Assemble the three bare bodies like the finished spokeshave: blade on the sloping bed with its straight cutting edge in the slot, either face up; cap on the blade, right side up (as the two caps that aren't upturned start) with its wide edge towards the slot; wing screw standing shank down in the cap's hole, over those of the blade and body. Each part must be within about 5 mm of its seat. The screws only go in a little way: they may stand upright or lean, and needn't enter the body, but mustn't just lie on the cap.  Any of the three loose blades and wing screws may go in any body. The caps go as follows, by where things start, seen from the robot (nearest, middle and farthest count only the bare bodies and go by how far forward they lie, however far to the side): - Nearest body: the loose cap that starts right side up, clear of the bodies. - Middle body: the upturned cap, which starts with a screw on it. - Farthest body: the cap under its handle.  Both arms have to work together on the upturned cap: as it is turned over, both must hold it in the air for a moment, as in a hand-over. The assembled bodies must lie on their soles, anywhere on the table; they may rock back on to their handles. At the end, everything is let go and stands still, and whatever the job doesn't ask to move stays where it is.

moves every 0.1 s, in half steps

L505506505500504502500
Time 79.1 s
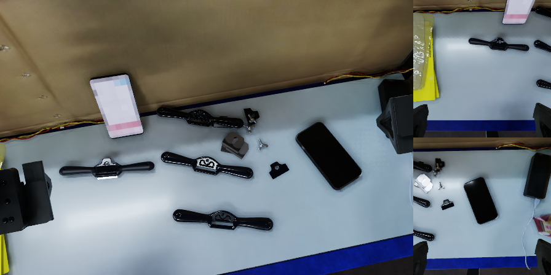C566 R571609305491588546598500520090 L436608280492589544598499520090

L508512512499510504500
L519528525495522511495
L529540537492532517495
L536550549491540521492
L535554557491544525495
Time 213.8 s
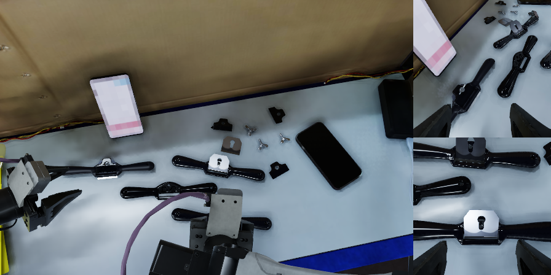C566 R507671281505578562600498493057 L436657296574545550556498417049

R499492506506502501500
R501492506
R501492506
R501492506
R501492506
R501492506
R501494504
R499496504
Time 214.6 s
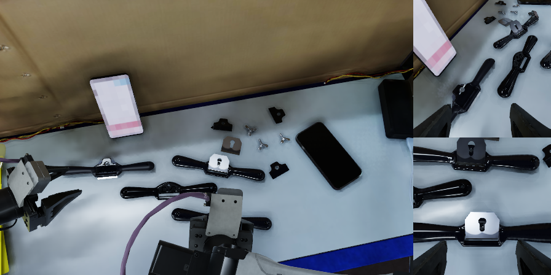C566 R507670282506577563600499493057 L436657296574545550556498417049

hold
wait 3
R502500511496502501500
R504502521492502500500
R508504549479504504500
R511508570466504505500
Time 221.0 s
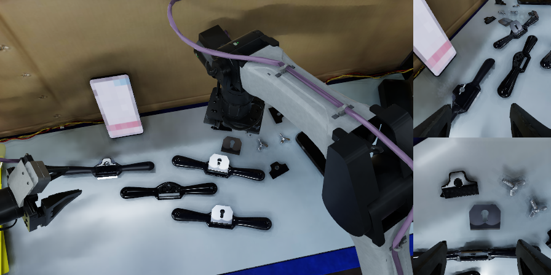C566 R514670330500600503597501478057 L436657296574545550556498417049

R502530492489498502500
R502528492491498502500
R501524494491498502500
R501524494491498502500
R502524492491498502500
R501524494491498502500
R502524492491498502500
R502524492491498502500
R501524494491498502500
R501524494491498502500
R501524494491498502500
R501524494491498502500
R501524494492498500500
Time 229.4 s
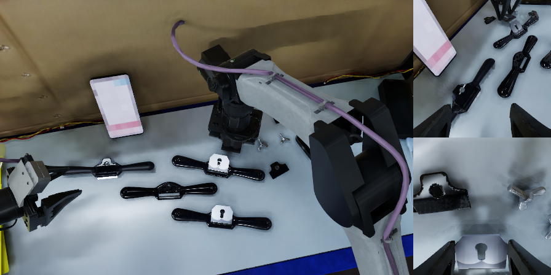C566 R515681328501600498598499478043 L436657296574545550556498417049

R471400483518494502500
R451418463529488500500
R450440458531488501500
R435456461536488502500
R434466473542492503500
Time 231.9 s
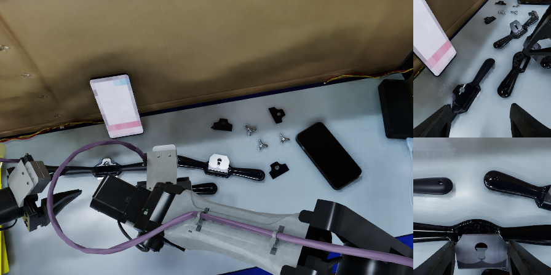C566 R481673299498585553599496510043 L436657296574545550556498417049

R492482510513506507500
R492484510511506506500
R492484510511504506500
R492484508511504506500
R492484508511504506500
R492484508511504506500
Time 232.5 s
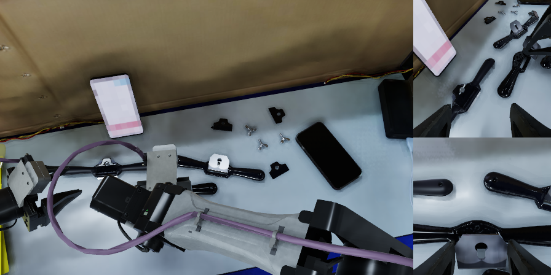C566 R480673299498584554599496510043 L436657296574545550556498417049

R492484508509504506500
R492484508509504506500
R492484508509504504500
R492484508509504504500
R492484508509504506500
R492484508509504504500
R494484509509504504500
R494484509509504504500
R492484508509504506500
R492484508509504504500
R492484508509504504500
R492484508509504506500
R492484508509504504500
R492484508509504504500
R492484508509504506500
R492484508509504506500
R494484509509504504500
R492484508509504504500
R492484508509504504500
R492484508509504506500
R492484508509504506500
R494484509509504504500
R494488509514506503500
R494490511518508502500
R495500513529514496500
R497512516539520490500
R496516520546522487500
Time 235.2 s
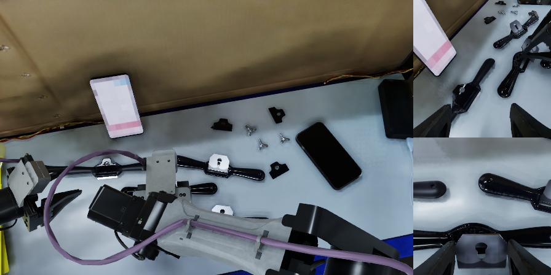C566 R481675299503580559599491507043 L436657296574545550556498417049

R495508523547524492500
R494490527544522497500
R492480527536518502500
R491482523530514502500
R494490519524510501500
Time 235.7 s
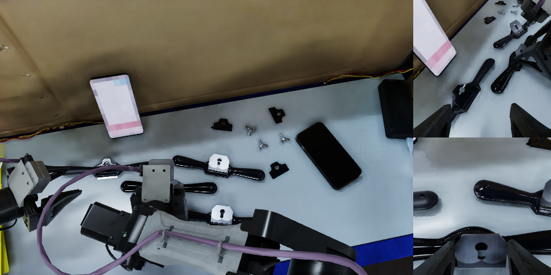C566 R481679302514568572599484496043 L436657296574545550556498417049

R493490513520508502500
R494492511516506503500
R492494510514504503500
R492494508512504503500
R490494508511504505500
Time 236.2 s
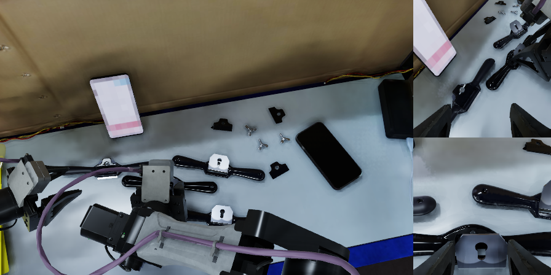C566 R481679303516565574598483494043 L436657296574545550556498417049

R490494506509504504500
R492494507509502504500
R492494507509502504500
R493494505509502504500
R493494505509502504500
R493494505509502504500
R493494505509502504500
R495494505509502504500
R495494505510502502500
R495494505508502502500
R495494503508502502500
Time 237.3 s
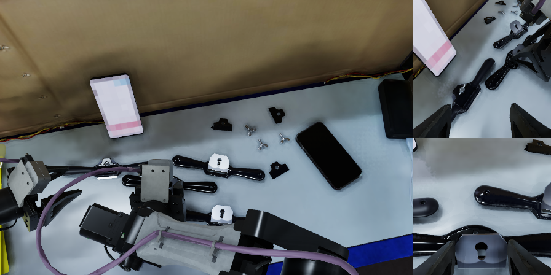C566 R481679303515565575599484494043 L436657296574545550556498417049

R495494503508502502500
R497494505508502502500
R495494503508502502500
R495494503508502502500
R495494503508502502500
R495494503508502502500
R495494503508502502500
R495494503508502502500
R495494505508502502500
R495494505505502503500
R497496503
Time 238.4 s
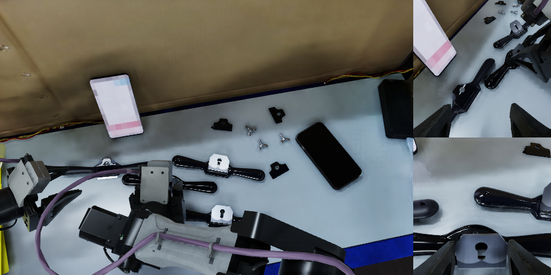C566 R481679303516563576598484493043 L436657296574545550556498417049

R497496503
R497496503
R499492506502506502500
R498490508502510502500
R501484516502518502500
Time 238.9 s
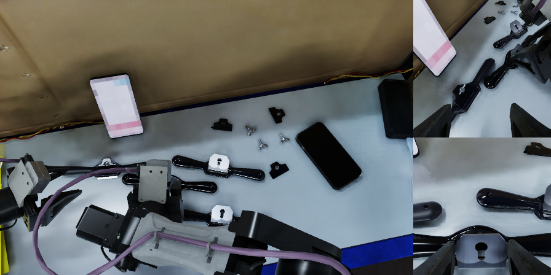C566 R479679304517563576598486490043 L436657296574545550556498417049

R508480520502526500500
R512488519500526498500
R519498516501522496500
R527504510499514494500
R523506505497508493500
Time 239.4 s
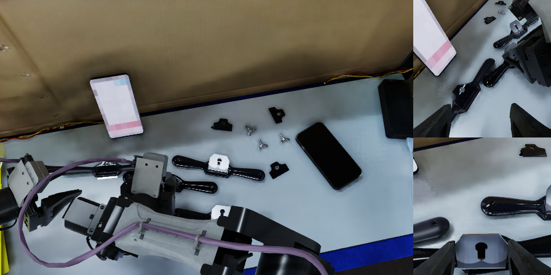C566 R478677306523562575597489479043 L436657296574545550556498417049

R520510504497506493500
R518510504497504493500
R518508504497504493500
R518508504497502495500
R518510504497502493500
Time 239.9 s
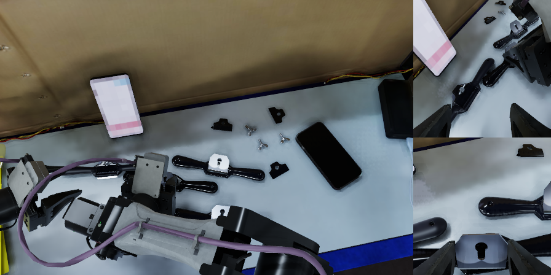C566 R478677306524561575597488478043 L436657296574545550556498417049

R516510503497502493500
R518510504495502493500
R516510503495502493500
R516510503495502495500
R516510503495502495500
R516510503495502495500
R516510503495502495500
R516510503495502495500
R516510503495502495500
R514510501495502495500
R511510498495502495500
R507510495
R505510495
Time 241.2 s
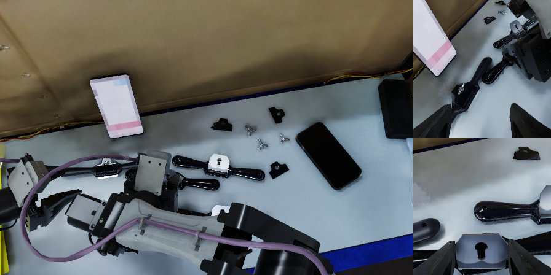C566 R480677307526561575596487477043 L436657296574545550556498417049

R503508495
R503510495
R503508495
R501508494
R501508494
R501508494
R501508494
R501508496
R501508496
R501508496
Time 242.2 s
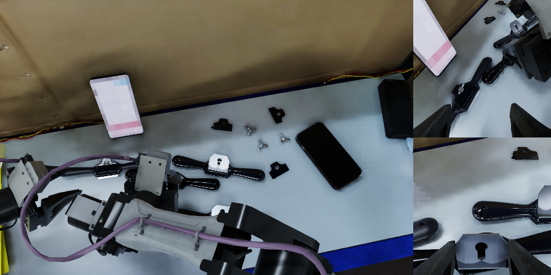C566 R480677307527561574596486477043 L436657296574545550556498417049

R501508496
R501508496
R501508496
R502506498
R504502501
R505498505
R506492511498504500500
R505498513
R503502515
R500506510
R496508507
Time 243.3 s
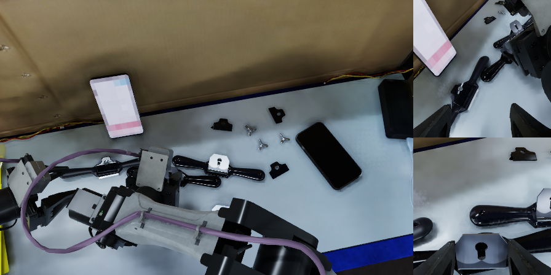C566 R481677309529562573596485475043 L436657296574545550556498417049

R497508505
R497508505
R497508505
R497508505
R497508505
R497508505
R497508505
R497508505
R497508505
R497508505
R497508505
R497508505
R497508505
R497508505
R496508507
R497510512
R497512516
R496514520
R494516519
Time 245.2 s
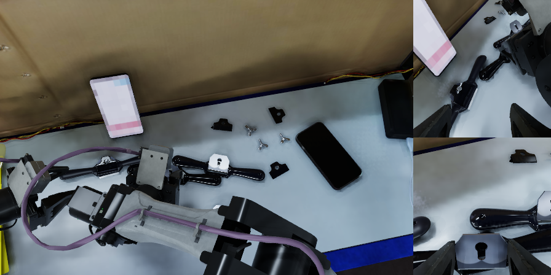C566 R481677310529562573595485474043 L436657296574545550556498417049

R488516516
R483516511
R482516506
R485516503
R487516501
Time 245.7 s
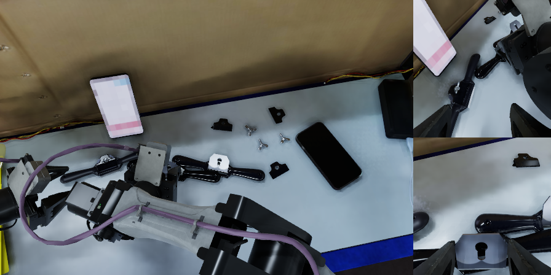C566 R480677312530561574595485474043 L436657296574545550556498417049

R490516500
R489516502497494505500
R489518502498490508500
R489520502499482516500
R490520500497476522500
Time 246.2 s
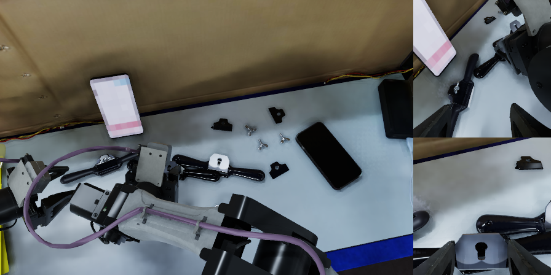C566 R480678312526559576597487477044 L436657296574545550556498417049

R490522500491474523500
R485518505489474524500
R480508508485480521500
R479510504482486519500
R480508500483490513500
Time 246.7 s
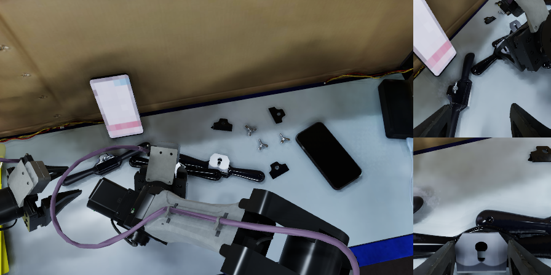C566 R481681313514565575599495486043 L436657296574545550556498417049

R483506494488492510500
R483506492490492508500
R483506492490492506500
R483506492490492506500
R483506492492492507500
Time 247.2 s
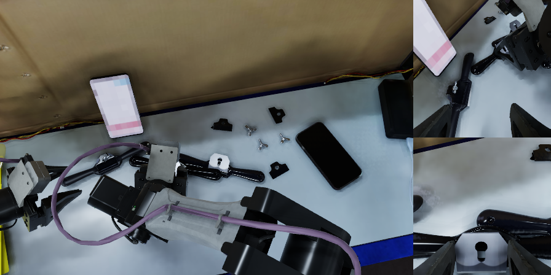C566 R481681313513566574599495486043 L436657296574545550556498417049

R483506492492492507500
R485506493492492507500
R485506493492492508500
R483506492492492508500
R486506491492494507500
R486506491492494507500
R486506491492494507500
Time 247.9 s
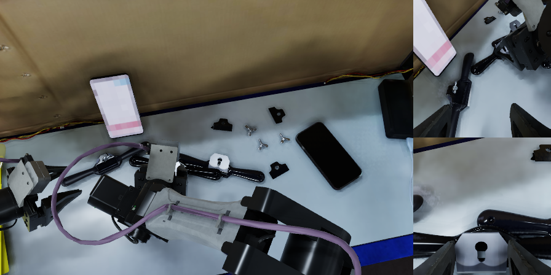C566 R481681313513566574599495487043 L436657296574545550556498417049

R485506493492494508515
R485504493492494508515
R487500493497494505510
R487498495497494505500
R487498495499494506500
